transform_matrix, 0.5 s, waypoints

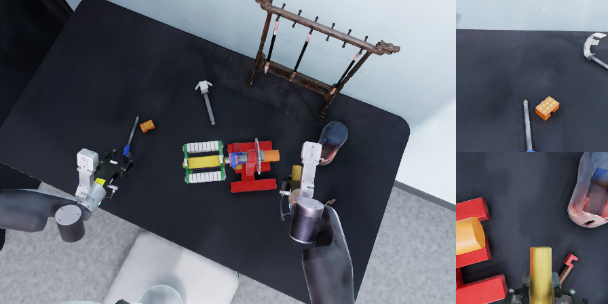R 547 -194 69, 48 13 -87, 30 -95 2, 24. L 370 293 51, 83 16 -54, 18 -98 0, 37. Camera 321 -96 1029, 21 11 -97, 48 -88 0
right matrix: 0.827 0.299 0.477 0.547 0.268 -0.954 0.133 -0.194 0.495 0.017 -0.869 0.069; gripper: 0.024
left matrix: 0.527 0.185 0.830 0.370 0.095 -0.983 0.158 0.293 0.845 -0.005 -0.535 0.051; gripper: 0.037

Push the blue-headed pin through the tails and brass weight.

right matrix: 0.827 0.299 0.476 0.546 0.268 -0.954 0.134 -0.194 0.494 0.017 -0.869 0.068; gripper: 0.000
left matrix: 0.516 0.233 0.824 0.359 0.125 -0.973 0.196 0.294 0.847 0.002 -0.531 0.030; gripper: 0.039
